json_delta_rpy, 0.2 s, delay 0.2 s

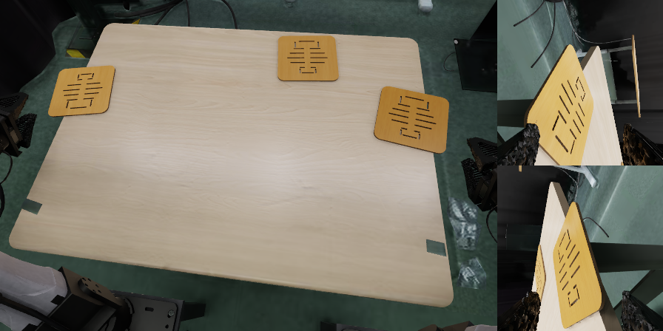R 351 -361 40, 89 27 -35, -27 -28 -92, 55. L 358 525 60, 95 -5 -30, 28 -27 92, 57. Camera 55 -12 547, 41 10 -91, 13 -99 -5

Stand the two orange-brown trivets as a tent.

{"right": {"position": {"x": 16.5, "y": -5.3, "z": -13.2}, "rotation": {"roll": 4.8, "pitch": -2.7, "yaw": 4.3}, "grip": 0.58}, "left": {"position": {"x": 15.0, "y": 10.0, "z": -13.9}, "rotation": {"roll": -4.1, "pitch": -3.2, "yaw": -4.5}, "grip": 0.59}}
